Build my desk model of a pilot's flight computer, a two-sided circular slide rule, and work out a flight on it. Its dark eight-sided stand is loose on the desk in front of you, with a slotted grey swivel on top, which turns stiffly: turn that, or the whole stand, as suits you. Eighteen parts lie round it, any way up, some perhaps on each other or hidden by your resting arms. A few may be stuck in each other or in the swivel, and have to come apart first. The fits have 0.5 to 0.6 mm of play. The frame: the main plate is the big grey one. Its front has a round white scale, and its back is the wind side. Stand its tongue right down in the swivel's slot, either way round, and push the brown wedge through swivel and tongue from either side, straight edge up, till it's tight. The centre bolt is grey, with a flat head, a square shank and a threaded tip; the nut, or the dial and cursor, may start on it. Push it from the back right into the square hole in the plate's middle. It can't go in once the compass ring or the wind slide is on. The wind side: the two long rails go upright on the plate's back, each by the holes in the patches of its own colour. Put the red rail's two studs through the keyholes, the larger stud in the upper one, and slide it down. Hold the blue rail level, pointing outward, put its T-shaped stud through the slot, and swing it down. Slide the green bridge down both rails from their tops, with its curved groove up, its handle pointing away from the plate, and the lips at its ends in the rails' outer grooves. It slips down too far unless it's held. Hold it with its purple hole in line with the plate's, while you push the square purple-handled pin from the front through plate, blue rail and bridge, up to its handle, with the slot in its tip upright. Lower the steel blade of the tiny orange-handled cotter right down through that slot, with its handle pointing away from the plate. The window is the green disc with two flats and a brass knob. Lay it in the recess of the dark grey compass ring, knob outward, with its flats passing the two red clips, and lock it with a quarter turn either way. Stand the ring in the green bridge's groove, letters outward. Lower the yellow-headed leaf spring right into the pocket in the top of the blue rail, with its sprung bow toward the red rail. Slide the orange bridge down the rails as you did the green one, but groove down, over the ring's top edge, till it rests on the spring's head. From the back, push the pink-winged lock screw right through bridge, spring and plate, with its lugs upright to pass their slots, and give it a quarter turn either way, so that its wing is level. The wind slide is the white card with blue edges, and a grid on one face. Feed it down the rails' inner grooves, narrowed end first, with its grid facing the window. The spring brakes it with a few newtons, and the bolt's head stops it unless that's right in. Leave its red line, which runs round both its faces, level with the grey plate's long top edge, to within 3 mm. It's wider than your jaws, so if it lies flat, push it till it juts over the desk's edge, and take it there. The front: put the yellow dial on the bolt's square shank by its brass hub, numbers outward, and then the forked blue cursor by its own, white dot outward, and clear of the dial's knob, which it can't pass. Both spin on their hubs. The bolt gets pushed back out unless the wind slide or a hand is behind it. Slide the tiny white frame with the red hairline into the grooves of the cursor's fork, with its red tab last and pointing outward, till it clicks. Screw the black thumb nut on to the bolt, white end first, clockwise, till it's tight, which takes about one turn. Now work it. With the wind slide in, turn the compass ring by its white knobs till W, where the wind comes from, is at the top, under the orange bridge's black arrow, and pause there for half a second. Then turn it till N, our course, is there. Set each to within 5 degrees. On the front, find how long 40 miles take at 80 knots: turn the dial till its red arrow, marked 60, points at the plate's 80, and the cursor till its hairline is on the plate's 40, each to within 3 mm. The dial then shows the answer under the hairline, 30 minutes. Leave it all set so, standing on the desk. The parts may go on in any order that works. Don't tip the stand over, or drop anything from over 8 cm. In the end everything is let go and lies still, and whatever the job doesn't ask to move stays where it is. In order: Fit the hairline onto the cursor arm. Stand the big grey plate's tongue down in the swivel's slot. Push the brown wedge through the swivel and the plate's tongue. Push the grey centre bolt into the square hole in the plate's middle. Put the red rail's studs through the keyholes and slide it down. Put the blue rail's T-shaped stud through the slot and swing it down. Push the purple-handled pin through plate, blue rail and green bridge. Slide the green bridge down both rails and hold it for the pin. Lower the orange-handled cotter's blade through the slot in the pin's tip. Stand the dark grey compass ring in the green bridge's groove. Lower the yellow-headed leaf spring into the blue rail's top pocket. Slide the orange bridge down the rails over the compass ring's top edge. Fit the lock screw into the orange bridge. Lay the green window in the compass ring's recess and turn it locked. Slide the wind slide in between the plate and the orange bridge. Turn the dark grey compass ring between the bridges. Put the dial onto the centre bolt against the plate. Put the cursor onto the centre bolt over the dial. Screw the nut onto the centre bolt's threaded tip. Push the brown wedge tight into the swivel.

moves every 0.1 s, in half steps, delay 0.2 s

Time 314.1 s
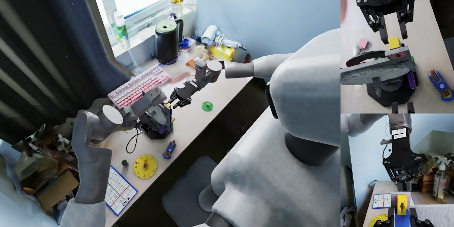C559 R500646347430500429429500570020e622622382 L482650333539580546557519420011e452617223

R524546583529490476500e481450525
R535542612534492473500e482438527
R546528631534494469500e485432524
R551512640530498469500e489432520
R552494632526502474500e494438515
